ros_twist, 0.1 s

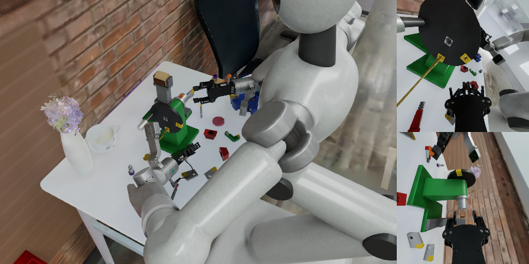R 378 -124 156, 72 70 0, -1 1 100, 50. L 313 52 82, 2 -94 -34, -74 -24 62, 5. Camera -76 710 983, 32 -60 -73, -88 -47 0

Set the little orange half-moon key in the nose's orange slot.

right_twist: {linear: {x: 0.000, y: 0.000, z: 0.000}, angular: {x: 0.00, y: 0.00, z: 0.00}}
right_gripper: {position: 0.050}
left_twist: {linear: {x: 0.028, y: 0.041, z: 0.017}, angular: {x: -0.23, y: 0.64, z: 0.14}}
left_gripper: {position: 0.000}
